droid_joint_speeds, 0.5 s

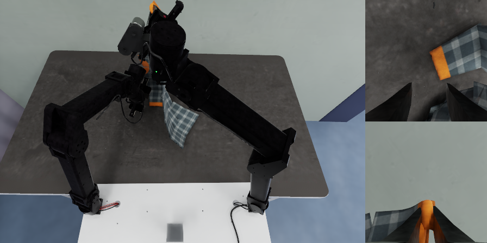R joints 61 106 128 -10 50 -62, 376 41 532, 98 17 8, 4 -61 79, 12. L joints -21 107 86 -44 1 -89, 416 132 93, 33 -16 -93, 86 -36 36, 36. Camera -98 -17 832, 49 -2 -87, -1 -100 1

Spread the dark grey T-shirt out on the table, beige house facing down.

[0.00, 0.00, 0.00, 0.00, 0.00, 0.00, 1.00, -0.07, 0.13, 0.13, -0.03, -0.09, -0.24, 0.59]
